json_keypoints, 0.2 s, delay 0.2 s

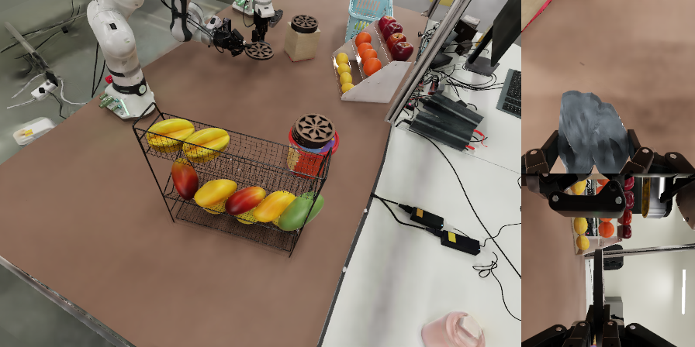R 266 -56 140, 100 7 0, 0 0 100, 10. L 236 117 64, 0 0 -100, 7 -100 0, 75. Camera 855 -1143 871, -23 54 -81, 88 47 6
{"right": {"points": [146.1, -63.7, 140.6, 265.8, -55.9, 125.3, 265.8, -55.8, 155.6]}, "left": {"points": [236.1, 116.8, 184.2, 239.3, 69.7, 64.1, 233.0, 164.6, 64.3]}}

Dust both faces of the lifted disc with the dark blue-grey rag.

{"right": {"points": [146.7, -63.9, 140.6, 266.4, -56.4, 130.0, 266.5, -56.3, 150.3]}, "left": {"points": [228.1, 120.7, 141.8, 229.7, 92.9, 21.8, 226.2, 148.1, 21.7]}}
